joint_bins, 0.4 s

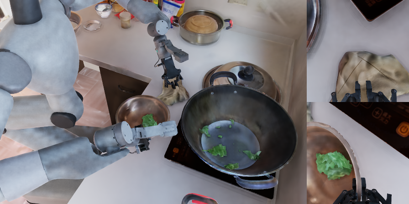R joints 43 78 -55 -116 117 49 -16, 382 -180 71, 27 52 -81, 34 -84 -42, 5. L joints -74 55 88 -103 -75 45 -4, 472 122 42, 37 -44 -82, -76 -65 0, 9. Camera 444 -628 800, -6 65 -76, 100 10 1

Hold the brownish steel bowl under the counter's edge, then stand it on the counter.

112 134 144 132 123 133 132 0 128 128 128 128 128 128 128 0
